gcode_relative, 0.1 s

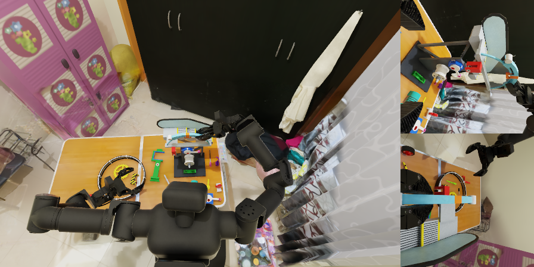R 490 -37 461, -6 86 -50, 100 8 1, 15. L 301 282 325, 63 -73 -28, -76 -65 -1, 105. Camera -142 -42 1521, 52 -1 -85, 2 -100 2

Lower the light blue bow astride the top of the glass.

T1 G91 G1 X-0.1 Y0.2 Z1.8 A0.0 B0.0 C0.0 S0.0
